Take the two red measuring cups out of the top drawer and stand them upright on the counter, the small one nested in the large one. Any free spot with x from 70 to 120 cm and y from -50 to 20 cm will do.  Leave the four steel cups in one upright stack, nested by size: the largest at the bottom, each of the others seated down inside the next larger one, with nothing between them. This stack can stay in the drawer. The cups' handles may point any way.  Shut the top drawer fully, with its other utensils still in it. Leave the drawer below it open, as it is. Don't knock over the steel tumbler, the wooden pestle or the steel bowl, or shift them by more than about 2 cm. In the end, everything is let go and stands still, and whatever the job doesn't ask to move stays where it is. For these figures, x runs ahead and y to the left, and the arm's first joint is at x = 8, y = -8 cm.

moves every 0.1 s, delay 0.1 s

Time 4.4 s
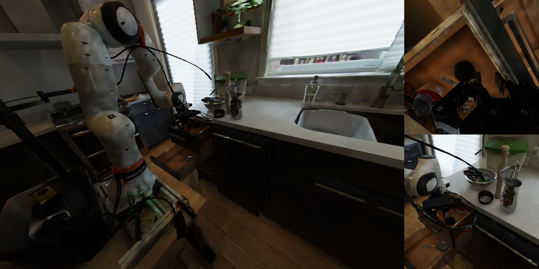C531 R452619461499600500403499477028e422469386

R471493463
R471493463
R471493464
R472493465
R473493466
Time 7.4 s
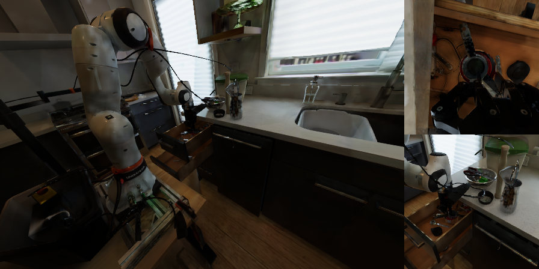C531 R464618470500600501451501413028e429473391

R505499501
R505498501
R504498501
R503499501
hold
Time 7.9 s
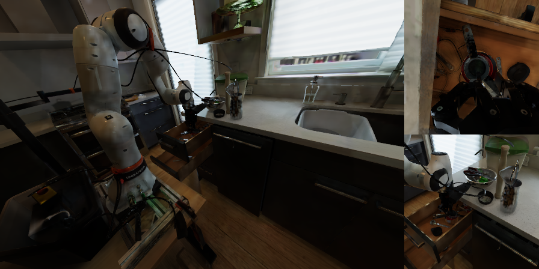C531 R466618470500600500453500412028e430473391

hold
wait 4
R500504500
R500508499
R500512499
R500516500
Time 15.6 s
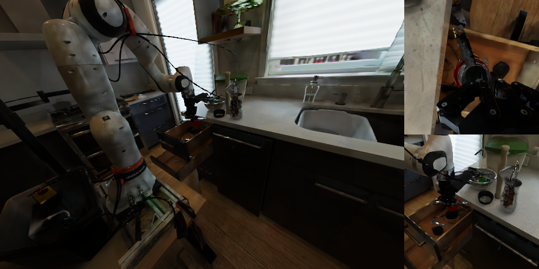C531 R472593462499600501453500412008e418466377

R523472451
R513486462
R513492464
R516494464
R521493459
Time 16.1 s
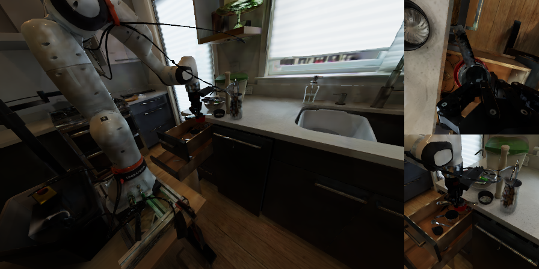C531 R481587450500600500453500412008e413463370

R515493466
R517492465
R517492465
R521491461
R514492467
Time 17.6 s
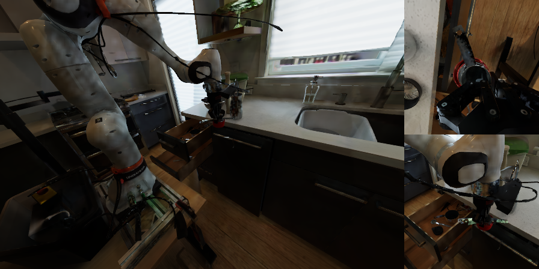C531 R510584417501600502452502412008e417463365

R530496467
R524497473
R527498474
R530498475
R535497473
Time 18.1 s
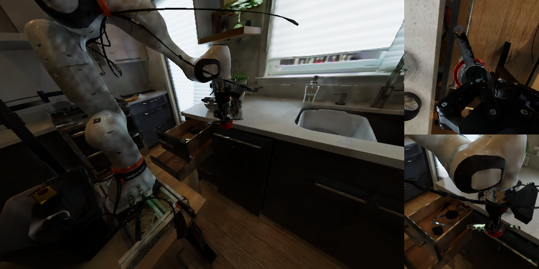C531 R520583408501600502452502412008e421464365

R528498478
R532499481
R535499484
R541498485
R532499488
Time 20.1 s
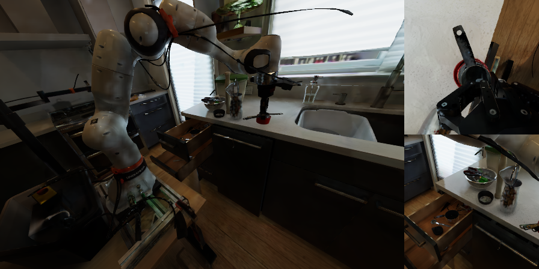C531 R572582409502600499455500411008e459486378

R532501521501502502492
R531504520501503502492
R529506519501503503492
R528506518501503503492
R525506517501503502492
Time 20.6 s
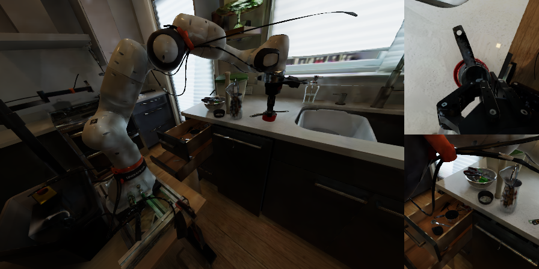C531 R583583416501600499455500411008e468497381

R522506515501503502492
R515504511501503502492
R509505508501503502492
R505507506501503502492
R502508505501503502492
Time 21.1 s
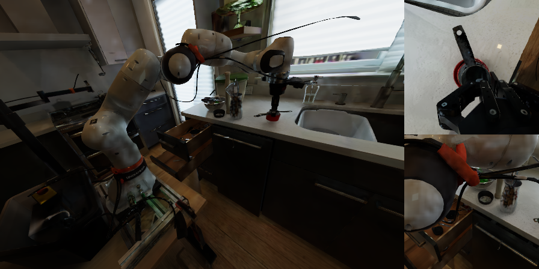C531 R589586419501600499455499411008e474508383

R500509504501503502492
R499509504501503502492
R499508504501503502492
R499505504501503501492
R499503504501503501492
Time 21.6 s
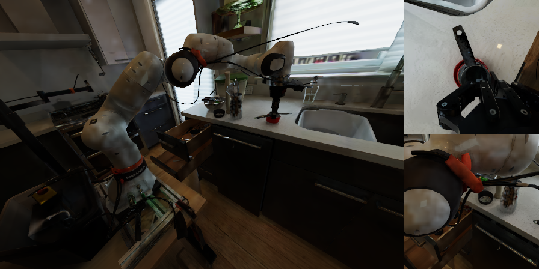C531 R589588419501600499455499411008e475510383

R499502503501503501492
R499502503501503501492
R499502503501503501492
R499502503501503501492
R499501503
R499501502
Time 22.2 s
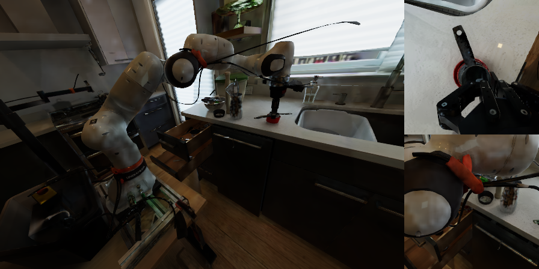C531 R590588420500600499453500412008e475510383

hold
hold
R498501500
R498501500
R498501500
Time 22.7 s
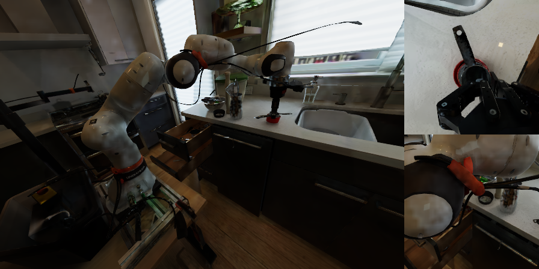C531 R590588420500600500452500412008e476511383

R498501500
hold
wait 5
R499501499500499500516
R499500499500499500516
R499487499500499500517
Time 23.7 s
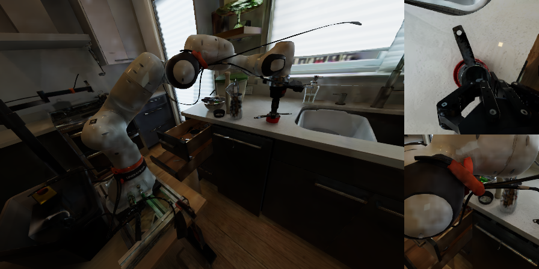C531 R589589420499600500452499412016e476511383

R501472499500500500509
R499465500500503499507
R497462501500507498507
R494472502500514498518
R490481502500520499512
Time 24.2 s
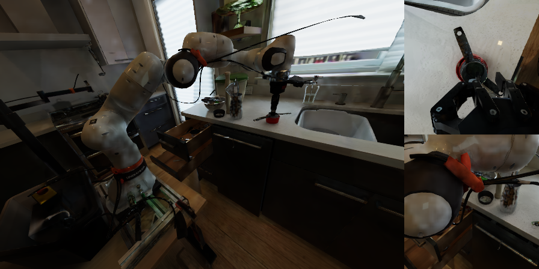C531 R589581421499600500448500415033e475510383

R486489504500523500522
R482495504500525500513
R481496504500526499523
R482496503499526498515
R482495501499526498523
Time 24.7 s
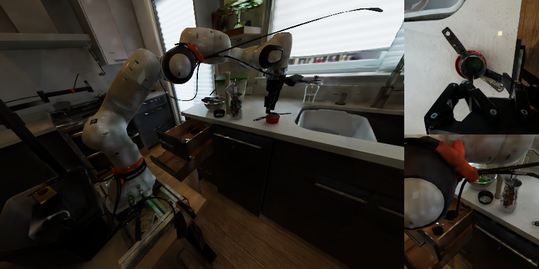C531 R584581423498600500425498434060e472505384

R483495500500526498518
R488494498500519497509
R490495497500518497509
R491497497500519497507
R493497498500517497508
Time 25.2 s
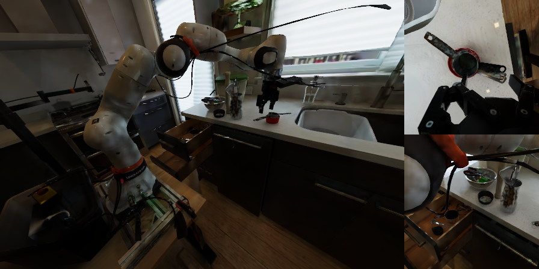C531 R580582425497600500411497455084e469501385

R495499498500518497500
R497500497500518497500
R498501497500518497500
R499498497500513497500
R500496497500508496500
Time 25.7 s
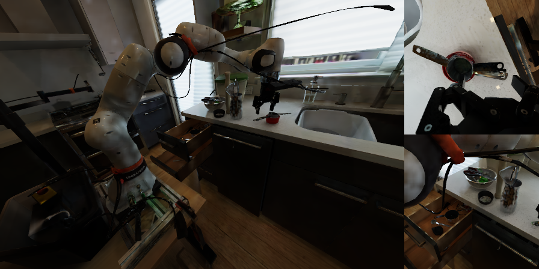C531 R578584425496600499404496474085e468500386

R501493497501504496500
R501492497501502496500
R500492497501502497500
R500492497500502497500
R499493497
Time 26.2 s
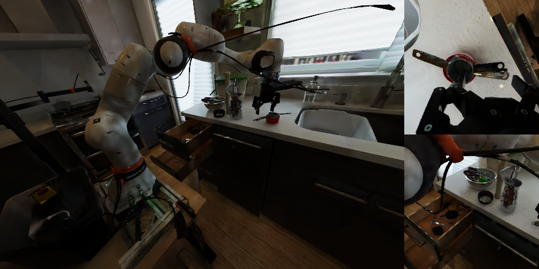C531 R579584425498600500403498476085e467499386

R498496498
R497500499
R498502500
R500503500
R501502500
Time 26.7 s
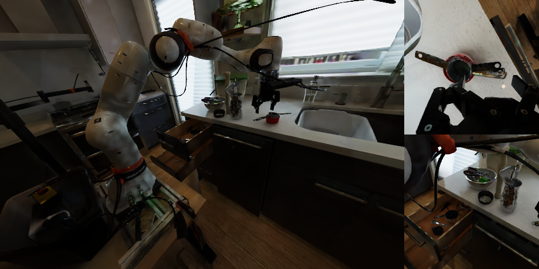C531 R578582424499600500403499477085e466496386

R502501500
R502500501
R502500501
R502500501
R502500501
R502500501
R502500501
R502500501
R502500501
R502500501
R502501500
R501501500
R501502500
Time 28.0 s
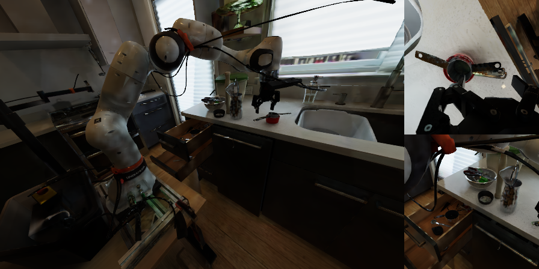C531 R578582424500600500403500477085e466497386

R501502500
R499509499500499500500
R497514499
R497514499500498500500
R497515499
R497514499
R496513499
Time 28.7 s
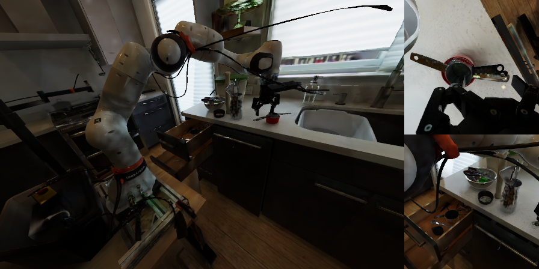C531 R578587424499600499403499477085e466498386

R496511499
R496510499
R496510500
R496510500
R496508500
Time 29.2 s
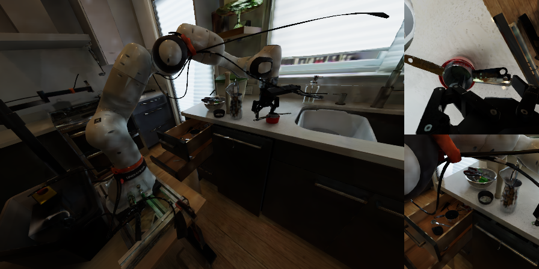C531 R578591424499600499403499477085e467499387

R496505499
R496503499
R496501499
R496501499
R496501499
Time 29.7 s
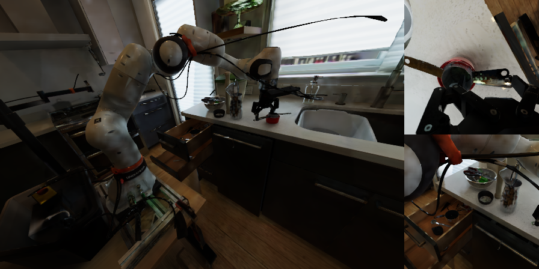C531 R578592424500600499403499477085e467499387

R496500499
R496499499
R496497499
R497496498
R497496498
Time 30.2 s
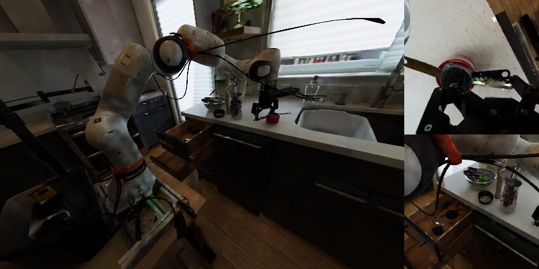C531 R578593424500600499403500476085e467499387

R498497499
hold
hold
hold
hold
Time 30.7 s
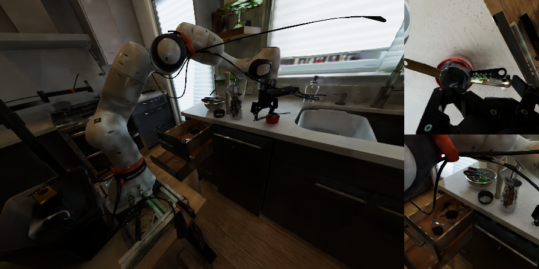C531 R577592424500600500403500475085e466497386

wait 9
R501500499500500500492
R501499499500500500492
R501497500500500500460
R501495500500500500460
R499495500502500492460
R497496500504500485460
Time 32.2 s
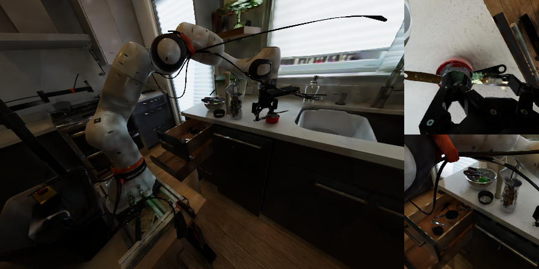C531 R578591424501600500403501476074e465496386

R493498499505500479460
R484499497505500478460
R479501496506500477490
R477502494506501477490
R478504493506502476490
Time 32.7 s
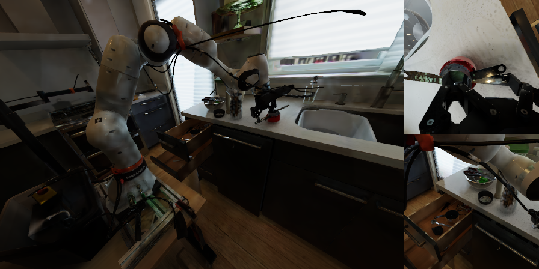C531 R581594425531595509409532475074e458488384

R480505492506503476490
R483503492504503484490
R484506491502503493490
R486500491498503507490
R489493491496503516490
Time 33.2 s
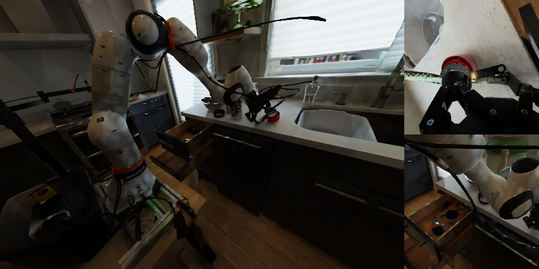C531 R577593425548587513417550477073e453482383

R492480492494503523490
R499466494493503526490
R506454497494502526490
R510449500494501526490
R513453502495501525490
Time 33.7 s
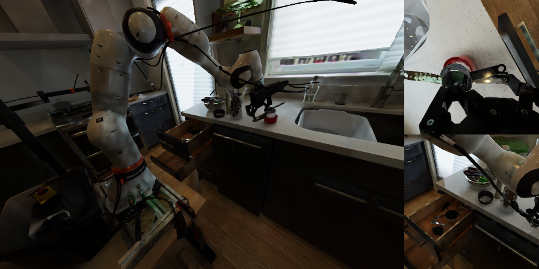C531 R574583423521598504405521476073e454483382

R516461505495501525490
R517479507498500517490
R517493510500500510490
R514502510501500505490
R509503510502500504490
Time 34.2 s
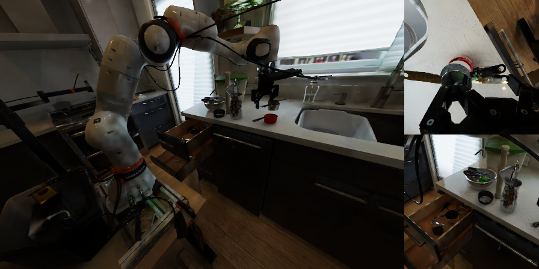C531 R576574422502600498403502476073e461490383

R505499509502500503490
R503496508503500502490
R504494506
R503494503
R502496501
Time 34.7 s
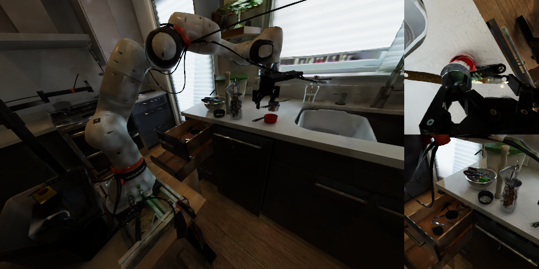C531 R577574424500600500403500476073e464494384

hold
hold
hold
hold
hold
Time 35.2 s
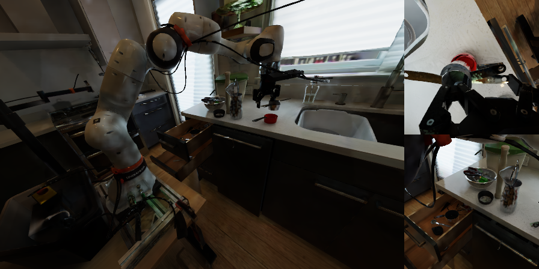C531 R578573424500600500403500476073e464493384

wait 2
R487501491
R475501482
R464502474
R466498476
R459496473
R455496472
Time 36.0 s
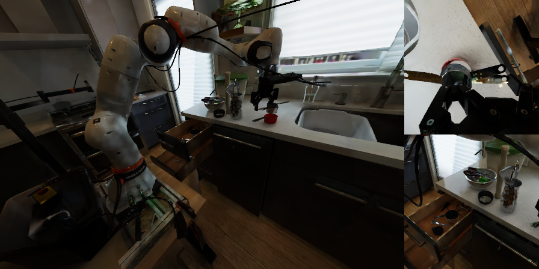C531 R572575418498600501403499476073e459487381

R450498469
R457498474
R454498475
R452499475498499498490
R447500474498499498490
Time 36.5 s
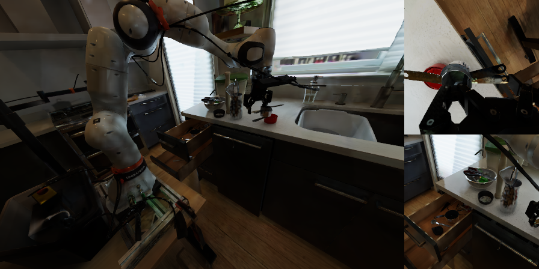C531 R558576410497600501403498477073e448477376

R456499479498498497490
R454499483498498497490
R450499486498498497490
R445500488498499497490
R454499491499499497490
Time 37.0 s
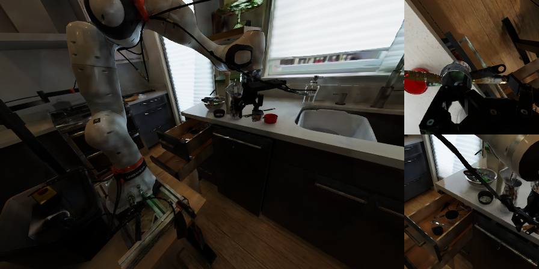C531 R543577405496600501403497476073e438470371

R453499496499501496490
R451500501499502496490
R446501505498503496490
R456500505498502496490
R456499509498503496490
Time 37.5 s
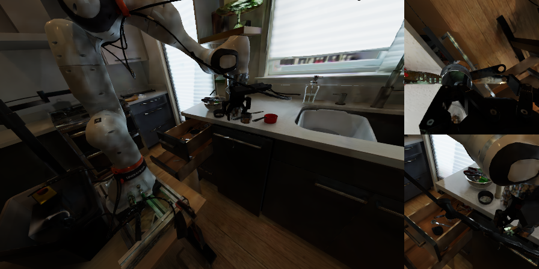C531 R530578406496600501403497477073e429466368

R457499513498503496490
R453501517498504496490
R463500514498503496490
R464500517499503496490
R464500519499503496490
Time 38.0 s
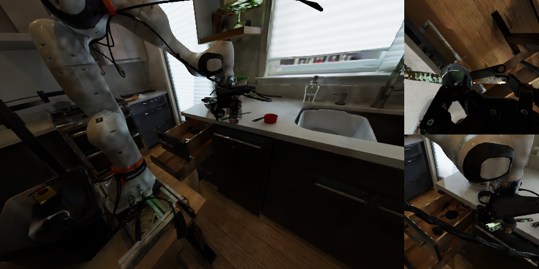C531 R517580413496600501402496480073e421464366

R462501524499503496490
R469500519499503496490
R468500521499503495490
R467500522499503495490
R464501526499503496490
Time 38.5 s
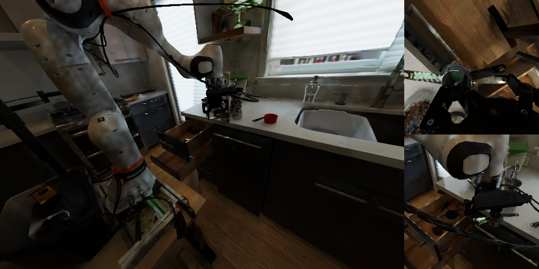C531 R506581422496600501402496482073e416463365

R470500520499503496490
R470500521499503496490
R469500522500503496490
R465501526500504496490
R471500521500503496490
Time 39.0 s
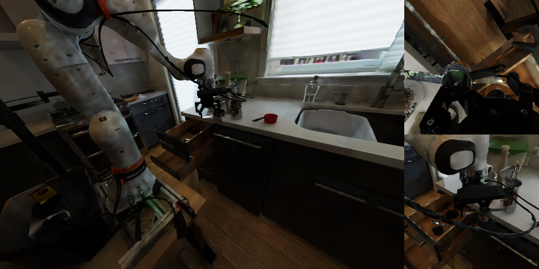C531 R495582433497600500401497485073e414463366

R470500522500503496490
R469500524500504496490
R465501527500504497490
R471501521501503497490
R470501522501503497490
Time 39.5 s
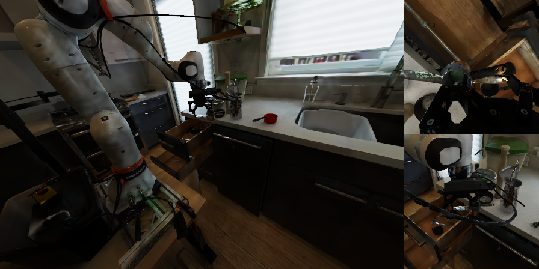C531 R484584444497600499401497487073e412463367

R469502524501504497490
R465502528501505497490
R471502523501504497490
R470504525501504498490
R470505526501504498490
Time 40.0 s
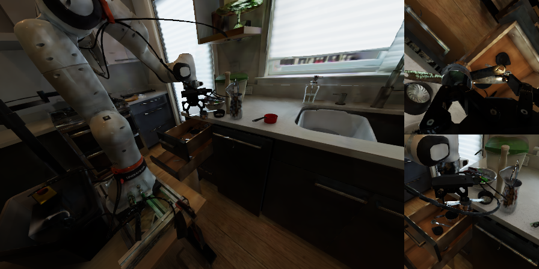C531 R474584452498600499401498489073e410463368

R467507530501504498490
R474507525501503498490
R475513527501503498490
R477518528501504499490
R475524532501504499490
